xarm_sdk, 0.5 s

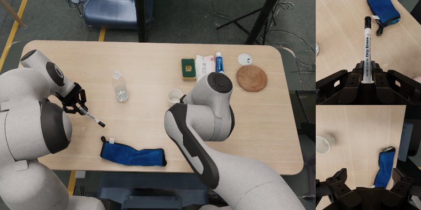R 340 -92 252, 1 23 -97, -100 -2 -1, 85. L 423 323 100, -25 -40 -88, -85 52 0, 14. Camera 13 -21 1142, 40 1 -92, 6 -100 1
right.set_servo_cartesian([340.2, -91.6, 252.0, -179.2, 13.4, -88.7])
right.set_gripper_position(849)
left.set_servo_cartesian([423.4, 323.3, 99.5, 179.8, -28.3, -121.6])
left.set_gripper_position(137)

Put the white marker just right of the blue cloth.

right.set_servo_cartesian([345.4, -17.1, 222.6, -179.7, 19.2, -88.2])
left.set_servo_cartesian([390.7, 261.0, 113.5, 179.9, -27.9, -106.8])
left.set_gripper_position(0)
